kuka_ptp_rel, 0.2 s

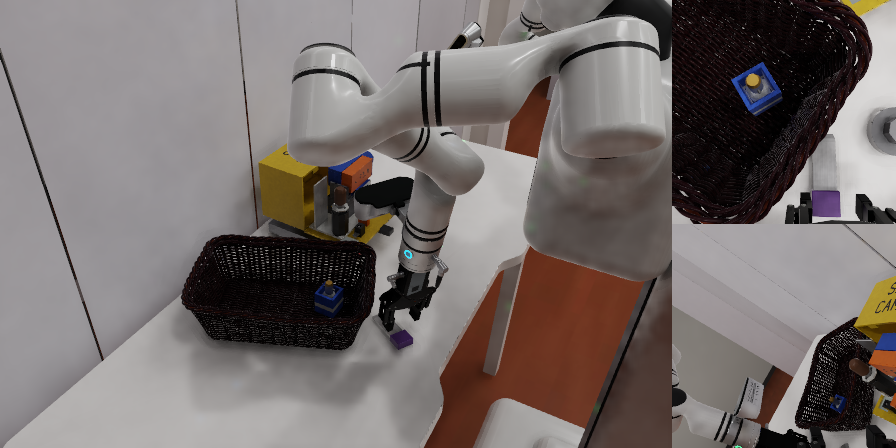R joints 54 72 -45 55 -115 -97 73, 305 -165 232, 20 95 -23, 51 -30 -80, 41. L joints -69 -81 1 -120 -41 55 89, 212 135 54, 15 -9 -99, -52 -85 0, 44. Camera -50 783 731, 42 -70 -58, -86 -51 0

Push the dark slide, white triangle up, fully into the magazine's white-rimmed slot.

R: PTP_REL {A1 -1.85, A2 1.14, A3 -0.04, A4 -0.20, A5 0.61, A6 -2.56, A7 5.26}
R: GRIP(42.4)
L: GRIP(44.4)
